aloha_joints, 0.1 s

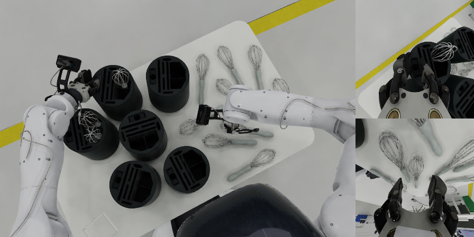R joints -21 -39 0 -100 -24 1 76, 349 -238 104, -4 -5 -100, 81 -59 0, 68. L joints 13 -62 -7 -47 5 -25 -26, 657 135 236, 51 -61 -61, -64 -74 21, 21. Camera 225 34 1227, 19 -9 -98, -42 -91 0
[0.226, -1.082, -0.122, -0.812, 0.087, -0.434, -0.451, 0.17, -0.372, -0.685, 0.002, -1.743, -0.425, 0.011, 1.332, 0.56]

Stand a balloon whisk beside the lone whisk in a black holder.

[0.228, -1.082, -0.119, -0.813, 0.088, -0.433, -0.457, 0.18, -0.373, -0.691, -0.015, -1.726, -0.429, 0.014, 1.314, 0.57]
